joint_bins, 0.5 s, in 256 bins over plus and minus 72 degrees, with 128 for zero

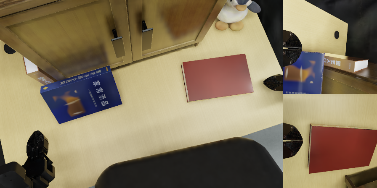R joints 41 -59 -7 -69 14 -41 25, 206 -494 82, 40 38 -83, 91 -15 37, 0. L joints 64 58 -5 -127 46 -17 34, 254 318 193, 83 0 -56, 5 -100 8, 0. Camera 147 16 969, 17 -5 -98, -30 -95 0

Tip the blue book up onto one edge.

128 128 128 128 128 128 128 0 119 125 124 135 119 130 124 0
